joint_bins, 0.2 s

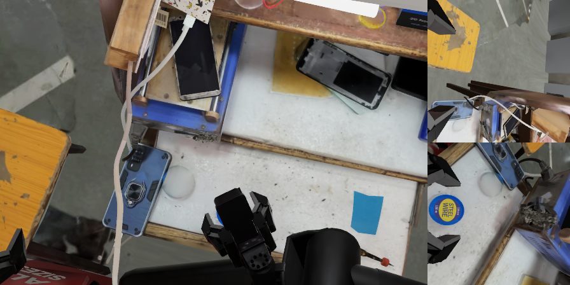R joints -3 -36 63 -122 -57 32 -61, 245 -24 32, 58 18 -79, 34 -94 4, 81. L joints 53 8 42 -158 21 49 -31, 252 333 229, 78 -20 -60, -24 -97 2, 107. Camera 196 13 995, 18 -2 -98, -10 -100 0

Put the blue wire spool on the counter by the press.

128 129 129 134 132 124 132 196 128 128 128 128 128 128 128 255
